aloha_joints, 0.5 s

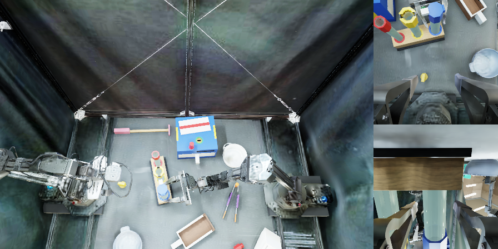R joints -9 37 27 -25 -65 11, -6 97 83, -25 97 -3, -97 -25 0, 58. L joints -6 -48 35 3 78 -7, -7 283 268, 0 -41 -91, -100 0 0, 58. Camera -223 13 1228, 44 -1 -90, 1 -100 2
[-0.099, -0.833, 0.618, 0.047, 1.367, -0.116, 0.95, -0.149, 0.647, 0.472, -0.430, -1.137, 0.185, 0.96]

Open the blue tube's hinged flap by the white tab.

[-0.099, -0.833, 0.618, 0.047, 1.367, -0.116, 0.96, -0.321, 0.375, 0.768, -0.599, -1.187, 0.484, 0.39]
